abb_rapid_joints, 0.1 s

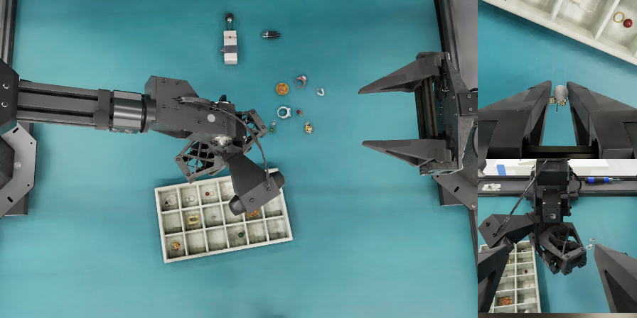R joints -2 -54 71 -1 -12 1, 4 -181 273, 1 100 -9, 100 -1 0, 64. L joints 0 26 0 0 66 58, 3 21 55, 0 4 -100, -53 85 3, 12. Camera -152 -8 794, 20 0 -98, -2 -100 0
T_ROB_R: MoveAbsJ [-2.1,-54.2,70.8,-1.3,-11.7,1.3], vmax, fine, tool0;
T_ROB_R: g_MoveTo 63.8;
T_ROB_L: MoveAbsJ [0.3,26.1,0.0,-0.2,66.0,58.2], vmax, fine, tool0;
T_ROB_L: g_MoveTo 11.5;

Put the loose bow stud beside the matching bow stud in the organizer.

T_ROB_L: MoveAbsJ [-3.1,31.7,-10.9,-0.2,70.4,62.4], vmax, fine, tool0;
T_ROB_L: g_MoveTo 4.3;
